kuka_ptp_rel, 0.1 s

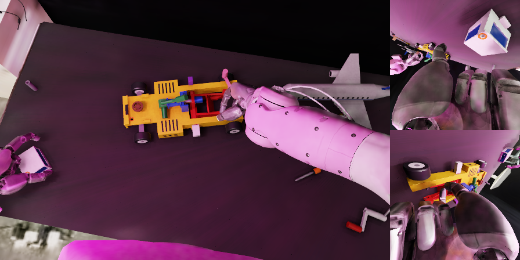R joints 98 -19 -42 76 -33 -8 -21, 503 -21 73, -22 42 -88, -91 25 34, 4, tips -41 -90 193, -41 -100 192, -26 -78 97, -6 -81 91, 13 -87 80. L joints 86 -95 -49 105 -78 -45 0, 311 413 72, 37 -36 -86, 81 58 10, 81, tips -61 53 195, -64 149 195, -28 80 95, -8 83 91, 11 89 80. Camera 220 2 802, 30 5 -95, 16 -99 0

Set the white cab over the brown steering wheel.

R: PTP_REL {A1 0.11, A2 0.10, A3 -0.18, A4 0.00, A5 0.20, A6 -0.04, A7 0.12}
R: GRIP(4.1)
L: PTP_REL {A1 0.32, A2 -0.70, A3 -1.03, A4 -1.26, A5 6.12, A6 0.98, A7 1.56}
L: GRIP(82.7)
